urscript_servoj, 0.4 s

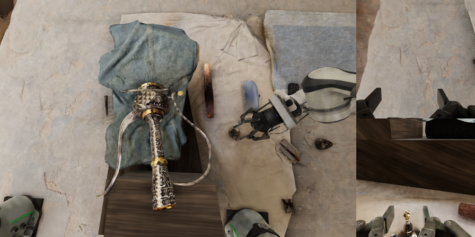R joints -52 48 31 -115 22 97 -150, 377 -431 63, -45 86 -25, 89 46 1, 48. L joints 4 -64 7 -162 2 125 7, 345 528 381, 46 -1 -89, 0 -100 1, 88. Camera 297 -196 685, 20 3 -98, 5 -100 -2
servoj([-0.9058, 0.8357, 0.5376, -2.0129, 0.3869, 1.6911, -2.6266]) # right
rq_move(114) # right
servoj([0.0647, -1.1211, 0.1154, -2.8345, 0.0386, 2.1739, 0.1153]) # left
rq_move(0) # left

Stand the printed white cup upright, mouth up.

servoj([-0.9080, 0.8386, 0.5392, -2.0062, 0.3801, 1.6791, -2.6203]) # right
rq_move(105) # right
